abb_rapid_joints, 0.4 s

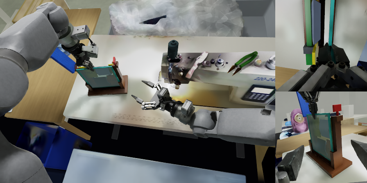R joints -159 -56 87 100 72 36 15, 510 140 174, 49 87 0, 87 -49 0, 78. L joints 112 71 -35 -59 -77 -5 68, 594 353 202, 1 -7 -100, -100 -8 0, 4. Camera 154 -2 870, 44 18 -88, 8 -98 -16
T_ROB_R: MoveAbsJ [-159.2,-56.0,87.4,99.8,72.4,35.7,14.9], vmax, fine, tool0;
T_ROB_R: g_MoveTo 78.2;
T_ROB_L: MoveAbsJ [112.4,71.2,-35.5,-58.7,-76.9,-5.4,68.4], vmax, fine, tool0;
T_ROB_L: g_MoveTo 4.0;

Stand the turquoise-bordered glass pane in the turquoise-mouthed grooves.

T_ROB_R: g_MoveTo 78.1;
T_ROB_L: MoveAbsJ [113.6,70.2,-37.1,-58.9,-75.2,-4.6,67.4], vmax, fine, tool0;
T_ROB_L: g_MoveTo 0.0;
